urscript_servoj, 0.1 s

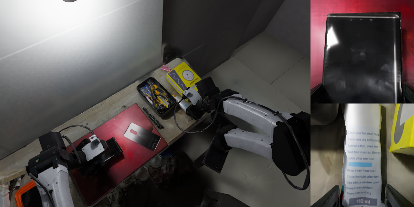R joints -31 59 23 -32 -8 -16, 190 -399 24, 40 -7 -92, -23 -97 -2, 50. L joints -27 148 141 -79 31 85, 415 -1 71, -17 -49 -86, -92 39 -4, 79. Camera 152 3 759, 25 -41 -88, -86 -52 0
servoj([-0.5486, 1.0239, 0.3988, -0.5544, -0.1428, -0.2852]) # right
rq_move(126) # right
servoj([-0.4780, 2.5774, 2.4690, -1.3772, 0.5339, 1.4863]) # left
rq_move(51) # left

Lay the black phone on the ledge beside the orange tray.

servoj([-0.5915, 0.8960, 0.4539, -0.6796, -0.1700, -0.3379]) # right
rq_move(161) # right
servoj([-0.4770, 2.6236, 2.5687, -1.4471, 0.5500, 1.4969]) # left
rq_move(100) # left
